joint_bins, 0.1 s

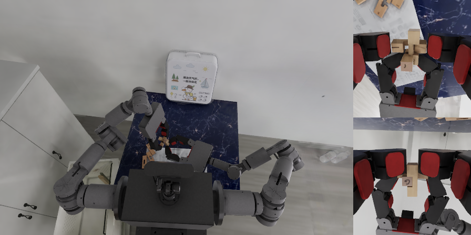R joints -31 56 133 116 103 50 -63, 392 48 139, 40 89 -20, -92 39 -11, 2. L joints -159 -105 139 -77 -60 117 -145, 401 77 173, -5 -19 -98, 91 -40 3, 46. Camera -156 -29 1333, 54 2 -84, 4 -100 1

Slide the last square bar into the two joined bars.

128 128 128 128 128 128 128 0 130 131 126 126 127 128 129 85
